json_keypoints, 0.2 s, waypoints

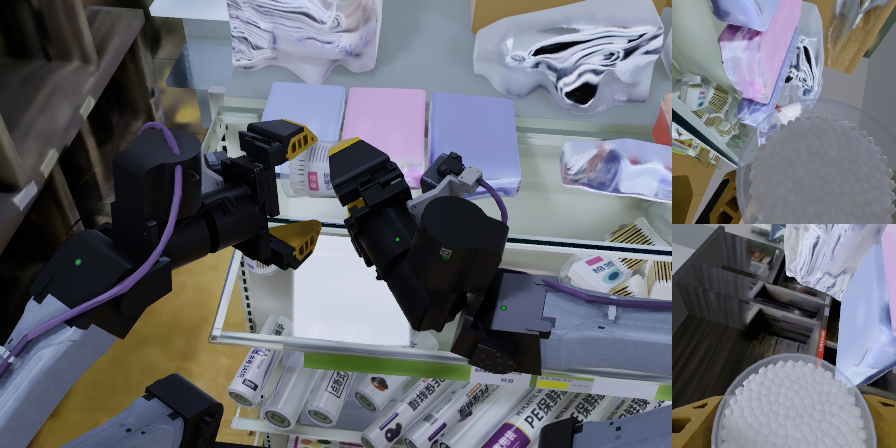R 183 48 377, 85 51 11, 24 -19 -95, 59. L 175 93 359, 74 -65 -19, 31 8 95, 91. Camera -354 -2 846, 69 8 -71, 12 -99 0
{"right": {"points": [80.7, -13.6, 364.2, 173.7, 55.4, 414.8, 192.4, 40.2, 339.6]}, "left": {"points": [86.4, 170.5, 381.6, 192.3, 97.1, 411.4, 157.4, 88.3, 306.2]}}

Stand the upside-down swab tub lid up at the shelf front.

{"right": {"points": [78.8, -17.4, 371.7, 171.8, 50.4, 420.1, 188.7, 39.1, 354.0]}, "left": {"points": [91.8, 166.8, 385.2, 200.0, 101.3, 424.5, 171.9, 86.4, 316.9]}}
